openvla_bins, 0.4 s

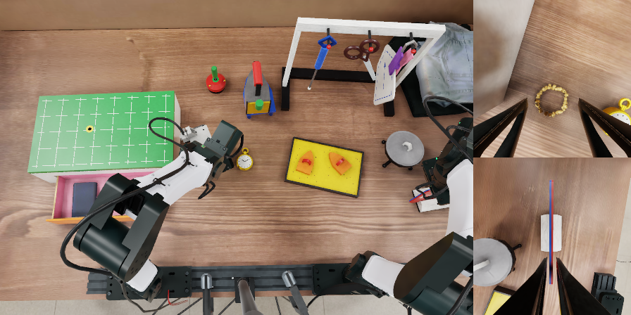R 485 71 798, 41 30 86, 16 91 -39, 14. L -81 14 921, -13 -2 99, 93 -36 11, 73. Camera 903, 0 -32 -95

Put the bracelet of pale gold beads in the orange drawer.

127 128 129 128 127 127 79 129 129 130 127 128 130 187
